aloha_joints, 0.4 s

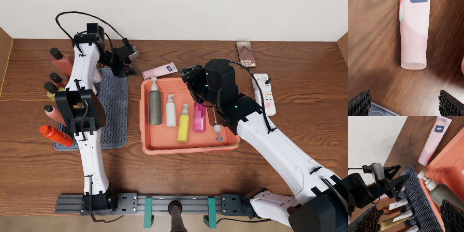R joints 29 85 65 -10 -6 76, 398 -19 260, 70 48 -53, -31 -45 -83, 58. L joints 4 149 140 -70 36 65, 547 210 98, 22 -56 -80, -90 -43 6, 62. Camera 53 30 802, 36 -1 -93, 1 -100 2
[0.071, 2.598, 2.452, -1.223, 0.623, 1.138, 0.66, 0.501, 1.490, 1.137, -0.178, -0.112, 1.329, 0.62]

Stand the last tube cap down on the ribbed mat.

[0.072, 2.614, 2.458, -1.235, 0.661, 1.161, 0.65, 0.501, 1.490, 1.137, -0.178, -0.112, 1.329, 0.61]
